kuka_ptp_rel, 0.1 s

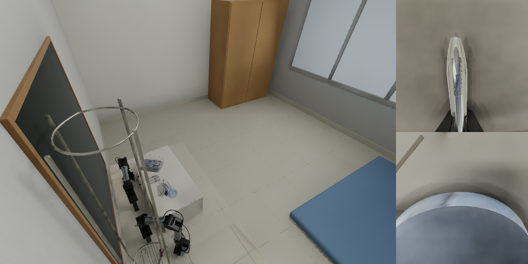R joints -48 159 67 1 0 2, 213 -424 17, -1 0 -100, -75 -66 1, 90. L joints 83 173 111 -34 15 -76, 95 599 15, 24 -15 -96, 36 93 -5, 7. Camera -22 -1112 1944, 42 67 -61, 84 -54 0

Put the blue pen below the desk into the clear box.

R: PTP_REL {A1 0.79, A2 -4.96, A3 -3.76, A4 2.12, A5 -3.49, A6 1.49}
R: GRIP(85.0)
L: PTP_REL {A1 0.59, A2 -3.67, A3 -1.04, A4 -3.16, A5 -2.99, A6 -2.18}
L: GRIP(2.5)
